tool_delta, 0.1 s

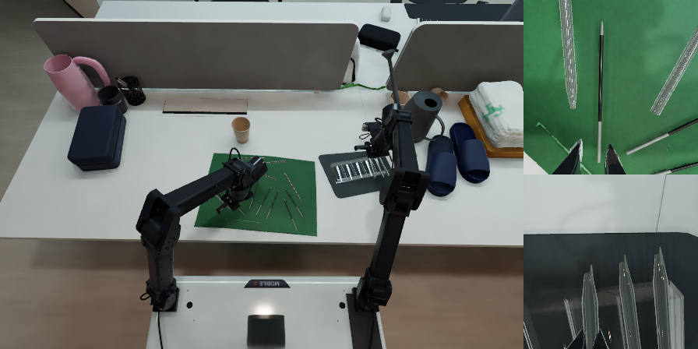R 406 902 591, -5 99 12, 100 4 8, 8. L -88 896 405, -16 98 13, 73 2 69, 17. Camera 958, 0 87 49, 100 0 0

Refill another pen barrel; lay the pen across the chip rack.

R497502503496497484492 L500500500500500500501
